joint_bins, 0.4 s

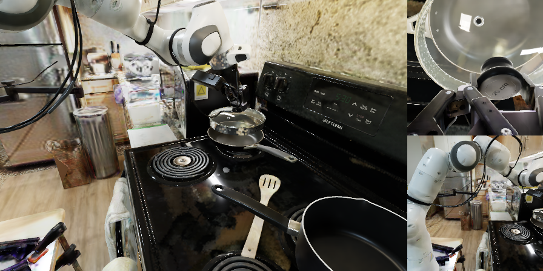R joints 24 32 -4 -84 -4 141 15, 761 283 217, 42 8 -91, -18 98 0, 52. Camera 353 -383 477, 34 83 -44, 93 -38 0

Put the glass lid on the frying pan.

128 138 128 141 128 118 128 34
